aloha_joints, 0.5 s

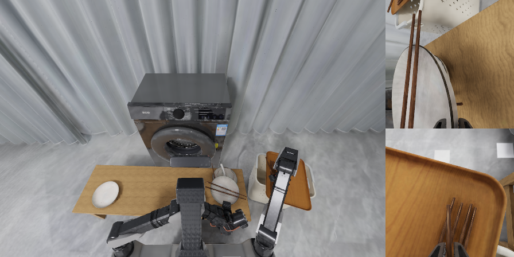R joints -35 121 -78 36 7 144, 278 -540 406, -17 -2 -99, 0 100 -2, 3. L joints -86 155 -115 21 64 39, 151 -180 442, 69 -14 -71, -69 17 -70, 7. Camera -90 -29 1393, 66 2 -75, 0 -100 -3
[-1.508, 2.701, -2.013, 0.364, 1.115, 0.673, 0.08, -0.615, 2.113, -1.355, 0.625, 0.119, 2.521, 0.03]

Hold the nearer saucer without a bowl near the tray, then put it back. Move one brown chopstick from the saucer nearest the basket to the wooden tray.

[-1.511, 2.703, -2.021, 0.354, 1.108, 0.677, 0.00, -0.666, 2.156, -1.396, 0.660, 0.159, 2.650, 0.00]
